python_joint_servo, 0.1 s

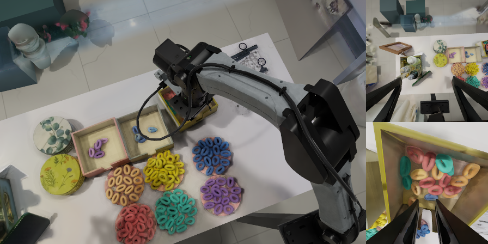R joints 27 129 101 -61 -2 1, 385 -110 32, 0 4 -100, 43 -90 -3, 32. L joints 12 77 99 -83 6 12, 279 350 319, 48 -1 -88, -3 -100 -1, 98. Camera 150 -4 759, 28 -10 -96, -35 -94 0
right.servo_j([0.466, 2.249, 1.765, -1.073, -0.032, 0.022])
right.gripper.move(0.032)
left.servo_j([0.209, 1.347, 1.726, -1.456, 0.107, 0.211])
left.gripper.move(0.098)

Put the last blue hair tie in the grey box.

right.servo_j([0.463, 2.245, 1.789, -1.084, -0.006, 0.028])
